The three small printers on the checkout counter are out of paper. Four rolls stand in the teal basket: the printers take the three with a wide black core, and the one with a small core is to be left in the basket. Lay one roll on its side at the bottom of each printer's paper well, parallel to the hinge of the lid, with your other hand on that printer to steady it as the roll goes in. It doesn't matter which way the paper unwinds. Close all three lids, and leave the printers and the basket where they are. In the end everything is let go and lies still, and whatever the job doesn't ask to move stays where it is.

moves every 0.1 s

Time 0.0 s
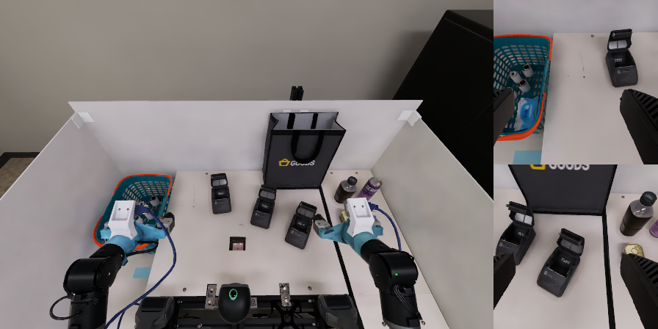C550 R566654323495566575600501506096 L423654321502561579600501497097

L490509507497497500460
L480518514494494500460
L475526520491493500470
L484520518494496500489
L482518519495496499500
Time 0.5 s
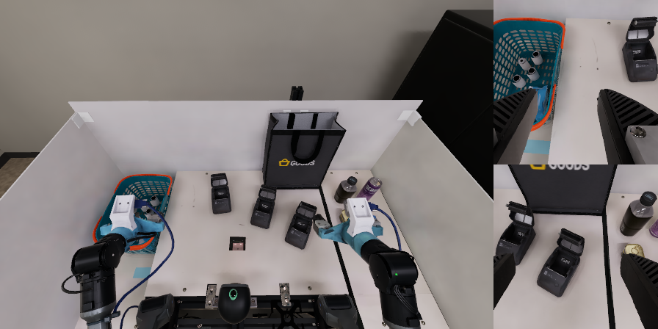C550 R566654323495566575600501506096 L416662326495569572600502505054

L477519521495495499500
L472523524493495499500
L481518519495497499500
L481518519495497499500
L478520521495497498500
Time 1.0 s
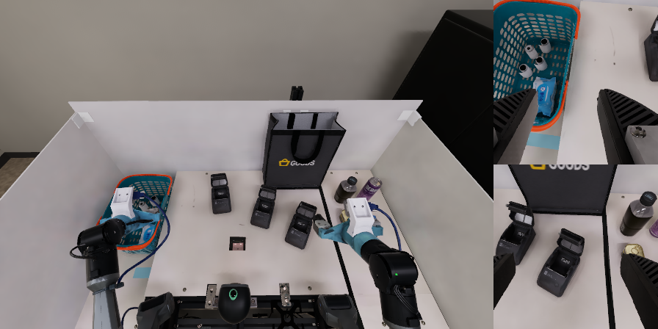C550 R566654323495566575600501506096 L407671333491576564599502511054

L473523524494496498500
L480516519497498499500
L480516520497498499500
L477518522497498499500
L473522525496497498500
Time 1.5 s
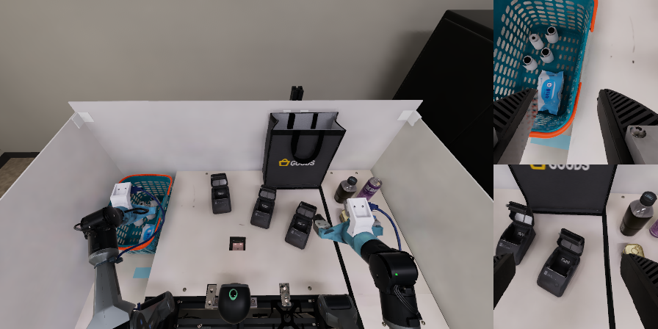C550 R566654323495566575600501506096 L398681340491583556599501515054

L480515520498498499500
L479514520499498499500
L476515522499499499500
L471520525498499499500
L479514520
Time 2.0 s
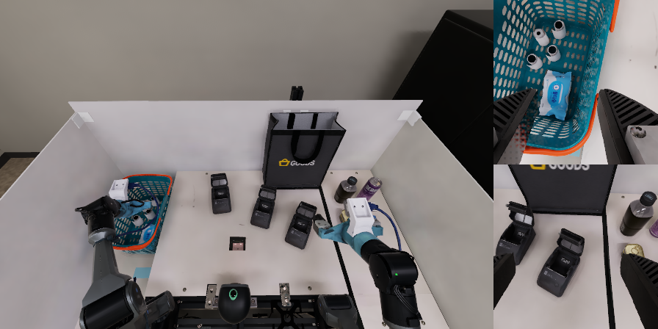C550 R566654323495566575600501506096 L389690347491586550599501517054

L479514520499499499500
L476516522
L472521525499499500500
L479515519
L479516518500499500500
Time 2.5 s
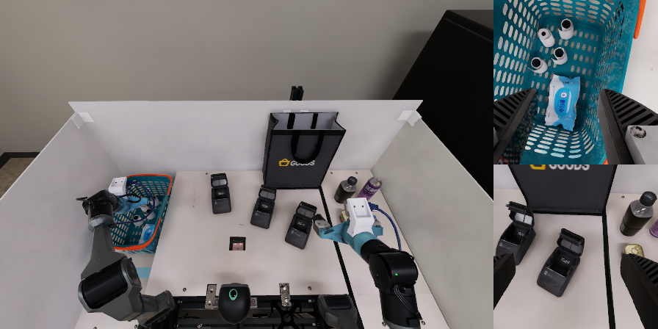C550 R566654323495566575600501506096 L381699354492589546599500517054

L477519519500499500500
L473525523499500500500
L480518518
L482520516500500500500
L481523516500500500500
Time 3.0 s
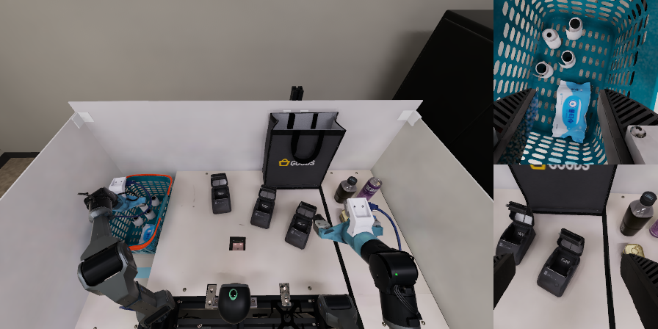C550 R566654323495566575600501506096 L374709360493590542599500516054

L480527518500500499500
L481532516499500499500
L484535513498500498500
L487533511498500498500
L491522509
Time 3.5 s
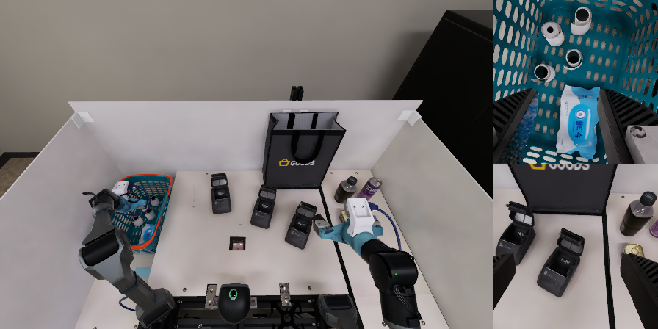C550 R566654323495566575600501506096 L369724364496593537599498515054

L492517508500500500500
L493514508500500500500
L493514508
L494513506500500500500
L494511506
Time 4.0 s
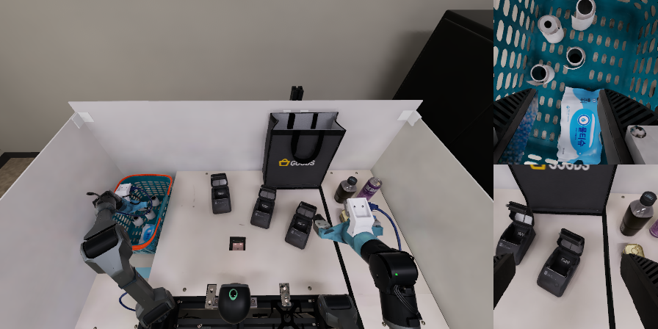C550 R566654323495566575600501506096 L367731365497594535599498514054

L495508506501500500500
L494507505
L495506505501499499500
L495506505
L496505505
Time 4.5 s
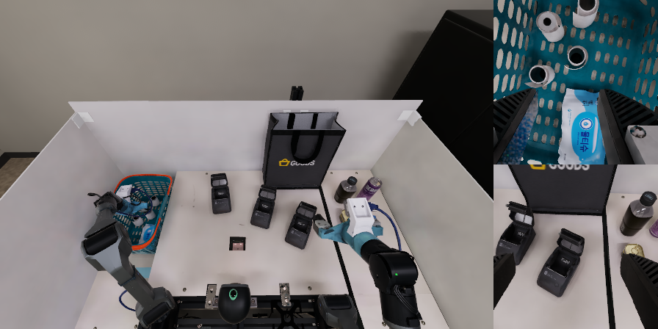C550 R566654323495566575600501506096 L366735366498594534599497514054

L497503504
L497500505
L497499504
L497499504
L497499504
L497499504
L497499504
L497499504
L497498504
L497498504
L497498503
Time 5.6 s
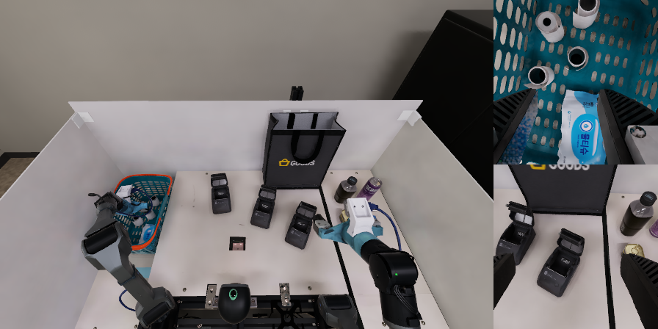C550 R566654323495566575600501506096 L366735366498594534599497514054

L498499503
L498499503
L498499502
L498499502
L498499502
L498499502
L498499503
L499499502
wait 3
L500511509500504500500
L500523517499507500500
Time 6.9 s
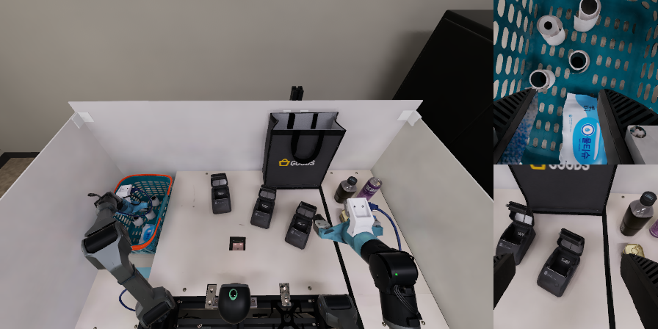C550 R566654323495566575600501506096 L365737368499594535599497513054

L501532522499509500500
L502536524499510500500
L504534524500510500500
L505532524501510500500
L504527518501507500500
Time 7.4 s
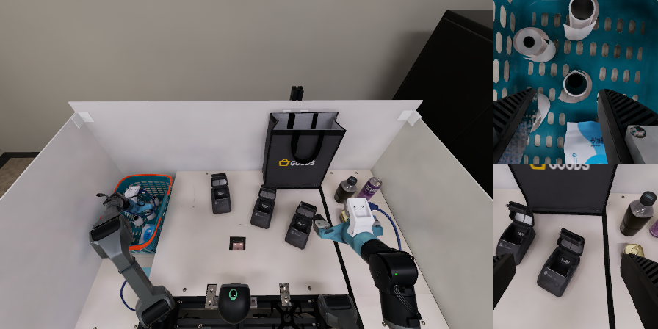C550 R566654323495566575600501506096 L365752376503594534600496501054

L504523514501505500500
L504520510
L504520509
L504513507
L504506505
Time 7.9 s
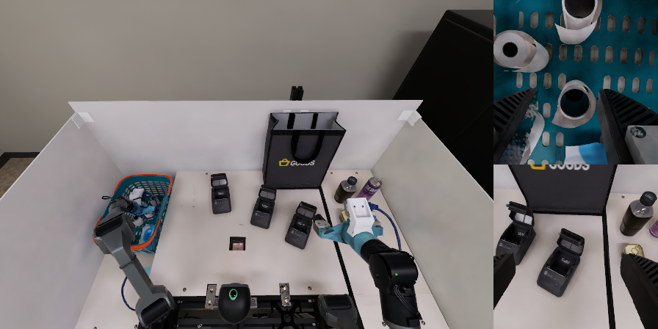C550 R566654323495566575600501506096 L365760378504594534600496499054

L504500504500501501460
L503499503500501501460
L504499503500501500460
L503499502500501500473
L503499502500501500474
